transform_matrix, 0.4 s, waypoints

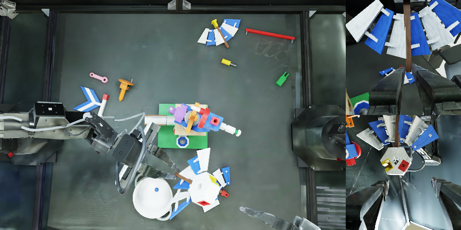R -156 -108 318, 51 83 -21, -82 55 15, 56. L -85 2 202, -48 -86 -20, -88 45 16, 8. Camera 2 -4 694, 9 2 -100, 1 -100 -2
right matrix: -0.237 -0.824 0.514 -0.156 -0.098 0.547 0.831 -0.108 -0.967 0.146 -0.210 0.318; gripper: 0.056
left matrix: 0.051 -0.877 -0.478 -0.085 -0.249 0.452 -0.856 0.002 0.967 0.162 -0.196 0.202; gripper: 0.008

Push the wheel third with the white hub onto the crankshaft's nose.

right matrix: -0.124 -0.825 0.551 -0.154 -0.132 0.564 0.815 -0.108 -0.984 0.028 -0.178 0.312; gripper: 0.057
left matrix: 0.057 -0.876 -0.479 -0.089 -0.241 0.453 -0.858 -0.011 0.969 0.164 -0.185 0.204; gripper: 0.000
